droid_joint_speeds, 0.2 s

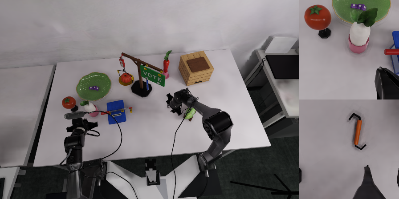R joints 22 99 -61 5 43 85, 320 -145 69, 18 15 -97, -88 -41 -23, 36. L joints 9 38 -35 3 44 0, 215 333 208, 71 13 -69, 13 -99 -5, 0. Camera -148 1 1034, 49 -1 -87, -7 -100 -3

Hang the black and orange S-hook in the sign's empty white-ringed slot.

[-0.07, 0.28, -0.45, 0.03, 0.35, 0.06, 0.64, 0.13, -0.20, 0.12, -0.04, -0.06, -0.06, 1.00]
